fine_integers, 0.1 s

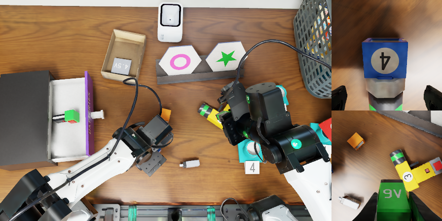R 248 -136 220, 48 29 -83, 52 -86 0, 27. L 176 78 50, 9 -9 -99, -70 -71 0, 72. Camera 26 34 900, 33 -2 -94, 0 -100 2
24798,-13574,21989,-27548,-7642,-8518,2702,17643,7797,4968,28617,-11704,1837,7231

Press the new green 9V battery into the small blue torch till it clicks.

24793,-13574,21998,-27545,-7650,-8521,0,17430,8087,3472,28793,-11623,1478,7334
